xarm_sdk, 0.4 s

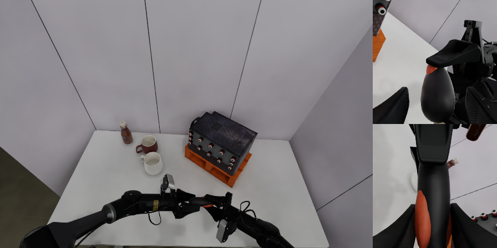R 199 -75 195, 49 84 -20, 52 -10 85, 31. L 190 -25 203, 14 -97 -21, -79 -23 57, 57. Camera -66 8 901, 68 2 -74, 6 -100 3
right.set_servo_cartesian([198.9, -74.9, 195.3, 103.5, -29.4, 142.9])
right.set_gripper_position(261)
left.set_servo_cartesian([190.2, -25.4, 203.4, 109.9, -52.7, -8.1])
left.set_gripper_position(484)

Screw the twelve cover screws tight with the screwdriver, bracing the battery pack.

right.set_servo_cartesian([198.9, -74.9, 195.3, 103.4, -29.5, 142.9])
right.set_gripper_position(0)
left.set_servo_cartesian([195.9, -42.0, 205.1, 109.6, -53.7, -7.2])
left.set_gripper_position(483)
